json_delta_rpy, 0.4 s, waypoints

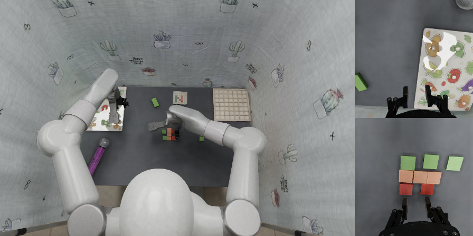R 426 -32 38, 0 1 -100, 99 12 0, 31. L 544 266 144, 0 0 -100, -13 99 0, 31. Camera 64 -27 1223, 36 -1 -93, 0 -100 1

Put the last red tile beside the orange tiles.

{"right": {"position": {"x": 28.6, "y": -92.5, "z": -8.6}, "rotation": {"roll": -0.3, "pitch": -0.2, "yaw": 8.6}, "grip": 0.42}, "left": {"position": {"x": -0.1, "y": 0.2, "z": 0.0}, "rotation": {"roll": 0.1, "pitch": 0.0, "yaw": 0.0}, "grip": 0.43}}
